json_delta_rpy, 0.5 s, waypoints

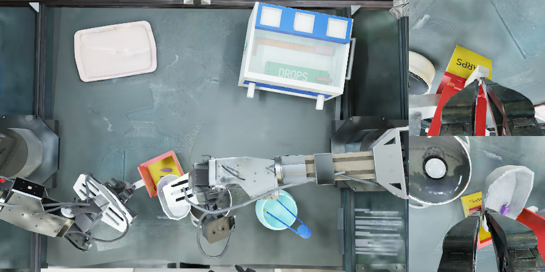R -87 22 136, -26 27 -93, -25 91 33, 3. L -84 159 109, 14 -31 -94, 60 78 -17, 0. Camera 1 -1 861, 6 -3 -100, 0 -100 3

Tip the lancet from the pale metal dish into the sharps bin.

{"right": {"position": {"x": 14.6, "y": 7.7, "z": 7.2}, "rotation": {"roll": -6.8, "pitch": 14.0, "yaw": -1.9}, "grip": 0.00}, "left": {"position": {"x": -0.1, "y": 0.0, "z": 0.0}, "rotation": {"roll": 0.0, "pitch": 0.0, "yaw": 0.1}}}
